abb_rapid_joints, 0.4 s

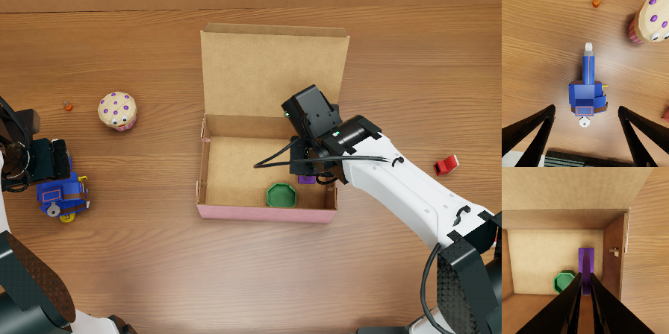R joints 30 100 70 -44 8 33, 336 -86 98, 30 1 -95, -7 -100 -3, 9. L joints 28 99 78 -60 3 16, 310 403 130, 16 2 -99, 20 -98 1, 84. Camera 23 42 902, 35 -1 -94, -3 -100 0
T_ROB_R: MoveAbsJ [30.5,100.2,69.7,-44.1,7.6,32.5], vmax, fine, tool0;
T_ROB_R: g_MoveTo 9.2;
T_ROB_L: MoveAbsJ [28.0,98.9,77.5,-60.2,2.6,16.1], vmax, fine, tool0;
T_ROB_L: g_MoveTo 83.6;

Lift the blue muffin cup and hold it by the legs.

T_ROB_R: MoveAbsJ [30.9,102.2,68.7,-44.0,8.5,32.7], vmax, fine, tool0;
T_ROB_R: g_MoveTo 0.0;
T_ROB_L: g_MoveTo 84.6;
